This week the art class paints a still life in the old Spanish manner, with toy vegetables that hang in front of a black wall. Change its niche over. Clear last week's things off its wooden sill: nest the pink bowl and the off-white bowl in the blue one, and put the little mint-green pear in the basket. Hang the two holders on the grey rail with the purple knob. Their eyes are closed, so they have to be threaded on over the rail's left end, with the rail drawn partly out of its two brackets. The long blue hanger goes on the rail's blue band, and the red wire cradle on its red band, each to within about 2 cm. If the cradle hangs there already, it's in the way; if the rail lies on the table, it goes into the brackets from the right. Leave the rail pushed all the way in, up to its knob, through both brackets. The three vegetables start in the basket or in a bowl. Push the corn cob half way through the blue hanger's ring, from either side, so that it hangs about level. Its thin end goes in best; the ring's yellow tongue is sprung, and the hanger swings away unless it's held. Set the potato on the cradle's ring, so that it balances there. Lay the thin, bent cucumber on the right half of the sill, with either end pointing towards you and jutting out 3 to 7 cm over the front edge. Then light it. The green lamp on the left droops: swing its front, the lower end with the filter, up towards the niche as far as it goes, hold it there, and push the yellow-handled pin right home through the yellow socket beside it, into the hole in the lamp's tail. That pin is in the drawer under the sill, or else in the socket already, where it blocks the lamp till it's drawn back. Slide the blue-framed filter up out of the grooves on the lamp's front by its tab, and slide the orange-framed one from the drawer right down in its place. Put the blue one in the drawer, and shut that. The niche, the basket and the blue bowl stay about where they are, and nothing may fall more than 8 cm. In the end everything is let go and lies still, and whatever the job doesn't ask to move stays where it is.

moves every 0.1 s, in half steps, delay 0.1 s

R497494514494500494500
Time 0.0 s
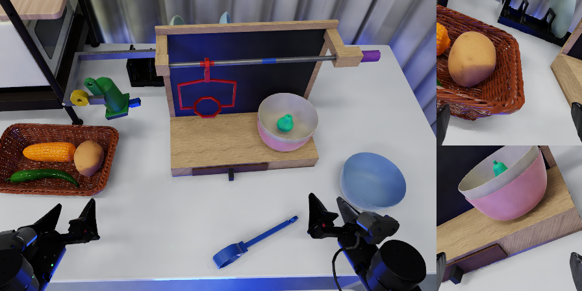C556 R557644316472519594584552515088 L427649310512523596592460498088

R494488528491498489500
R493470550489498481492
R490458564487496475492
R490456570484496471490
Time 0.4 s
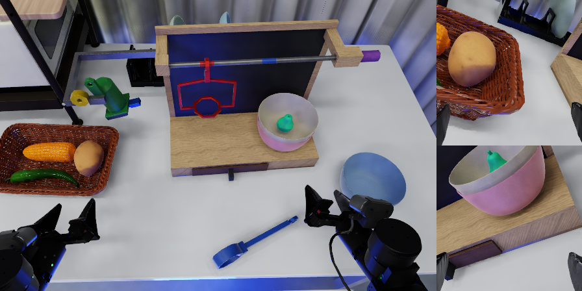C556 R556643321472532591588547511083 L427649310512523596592460498088

R490460568482494471494
R490468566478494471491
R491476562476492469494
R491476562476490469492
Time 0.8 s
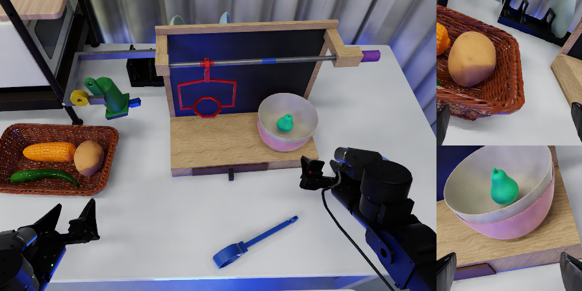C556 R553636334475548584594533509072 L427649310512523596592460498088

R493478560476490469494
R489488555476488471492
R487500549476488471494
R492508530481492479500
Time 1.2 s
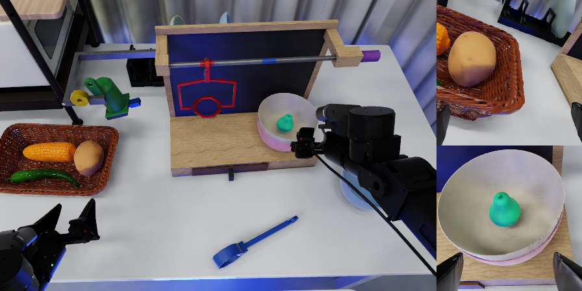C556 R551632346479564574598517513062 L427649310512523596592460498088

R493512524485494483495
R491514524487494485495
R489514523489494485500
R491514518491494487500
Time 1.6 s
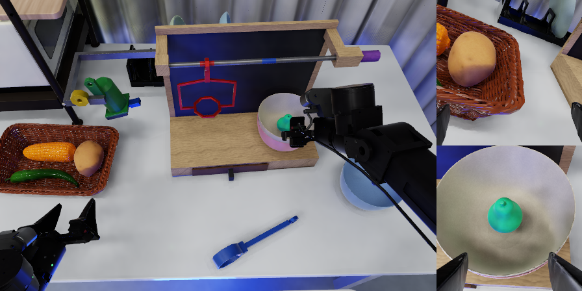C556 R549633351483572567598508516056 L427649310512523596592460498088

R495510514494496492500
R495508514494498494500
R495508514494498494500
R495508514494496492500
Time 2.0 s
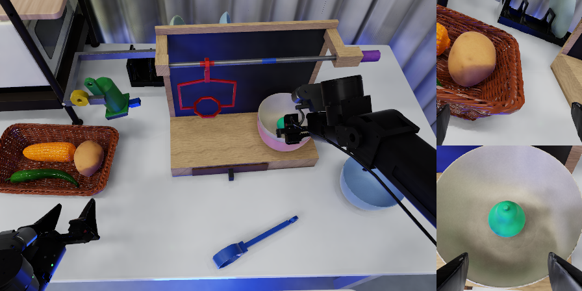C556 R548635353485576564598504519056 L427649310512523596592460498088

R495510512494496492500
R495508510494498494500
R498506506
R502504502
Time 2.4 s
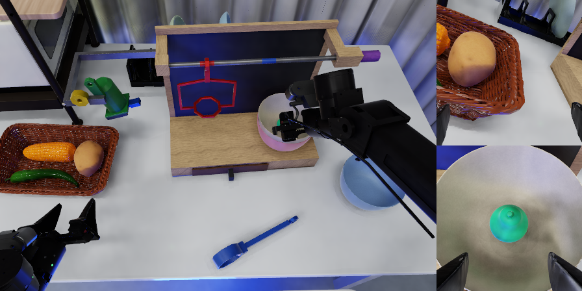C556 R546636356486578561598501521056 L427649310512523596592460498088

hold
hold
hold
hold
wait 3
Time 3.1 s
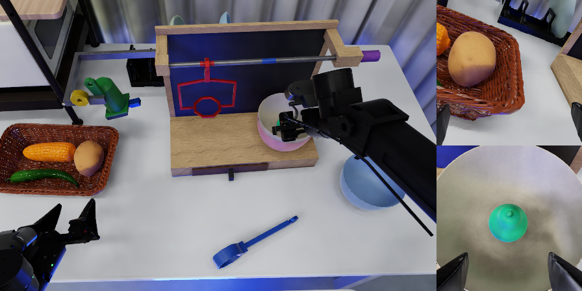C556 R546636356487579560598501521056 L427649310512523596592460498088

hold
R497510510
R495520520
R492536534
R492542542
R492542544
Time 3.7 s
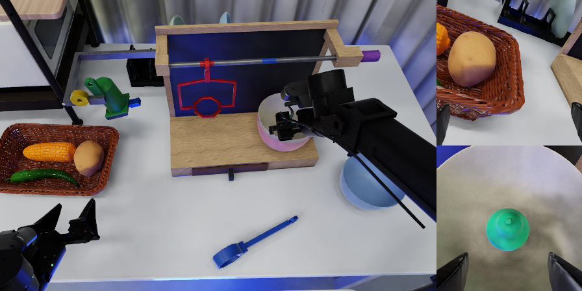C556 R546642360487580559598501521056 L427649310512523596592460498088

R490538540
R490530534
R492524528
R495520520
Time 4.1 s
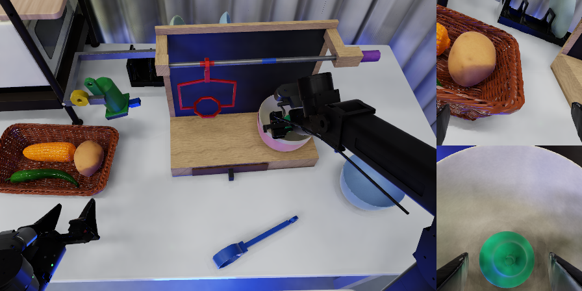C556 R545649366487579560598500520056 L427649310512523596592460498088

R495518512
R496512504500498500470
R498508500498498500470
R498506498498498500481
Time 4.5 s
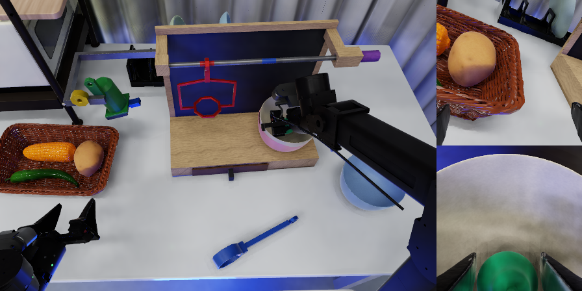C556 R544651369487578561598500521041 L427649310512523596592460498088

R498506498498500500489
R498506498498500500489
R498506498498500502490
R498506498
R498506498
R500490492
R501476486
R504446466
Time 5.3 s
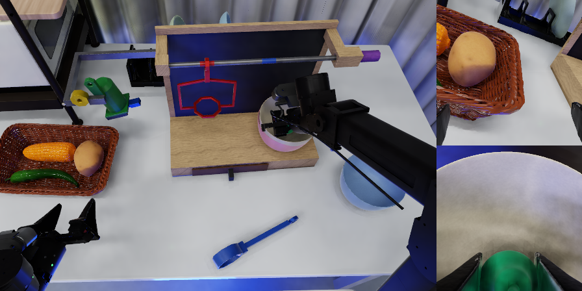C556 R544650368487579560598500521036 L427649310512523596592460498088

R505422450
R485420437502496502490
R464434432500492500490
R443462441498490500490
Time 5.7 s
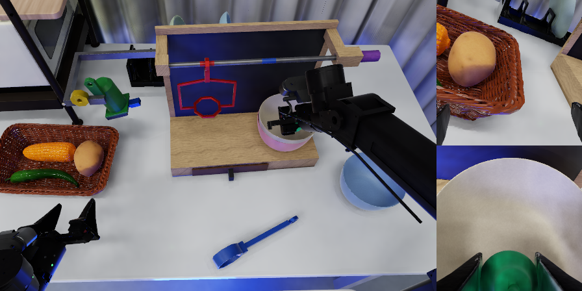C556 R544637360486578561598500522036 L427649310512523596592460498088

R437478452498488500490
R436484460498490500490
R459486474
R457486476502494502490
